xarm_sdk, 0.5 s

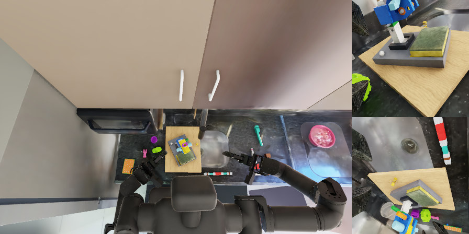R 325 -266 150, 39 67 -63, 5 67 74, 47. L 340 128 96, 64 -47 -61, -28 59 -76, 76. Camera 77 58 1347, 39 -1 -92, 0 -100 1
right.set_servo_cartesian([325.2, -266.4, 149.8, 130.5, 13.3, 161.0])
right.set_gripper_position(418)
left.set_servo_cartesian([339.8, 128.4, 95.5, -128.8, 14.0, -137.5])
left.set_gripper_position(682)

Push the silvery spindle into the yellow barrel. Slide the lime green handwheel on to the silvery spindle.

right.set_servo_cartesian([263.5, -397.5, 112.5, 156.5, 34.5, 172.3])
right.set_gripper_position(469)
left.set_servo_cartesian([341.5, 198.3, 61.5, -130.4, 24.2, -133.9])
left.set_gripper_position(711)
